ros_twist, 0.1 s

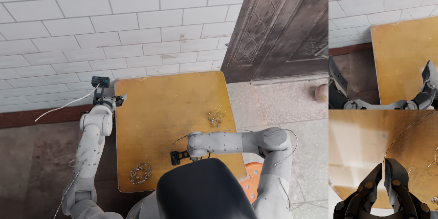R 314 -103 25, -1 0 -100, 100 3 -1, 2. L 560 251 358, 81 -11 -58, -14 -99 0, 126. Camera 45 56 1300, 40 -3 -91, -10 -99 -2

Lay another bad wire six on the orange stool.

right_twist: {linear: {x: -0.005, y: -0.002, z: 0.093}, angular: {x: 0.00, y: 0.00, z: 0.00}}
right_gripper: {position: 0.000}
left_twist: {linear: {x: 0.000, y: 0.000, z: 0.000}, angular: {x: 0.00, y: 0.00, z: 0.00}}
left_gripper: {position: 0.126}
